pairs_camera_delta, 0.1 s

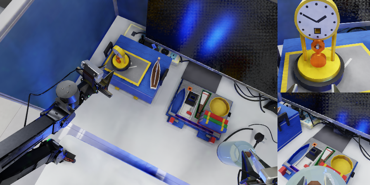R 300 172 499, -14 -78 61, 99 -15 4, 15. L -119 -85 696, 61 -67 43, 78 60 -17, 33. Camera 828, 0 -28 -96

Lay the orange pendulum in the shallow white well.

R: position x=+0 y=+0 z=+0 grip=-15 | L: position x=+3 y=-1 z=-5 rotation rx=+0.9 ry=+0.8 rz=+1.3 grip=+1
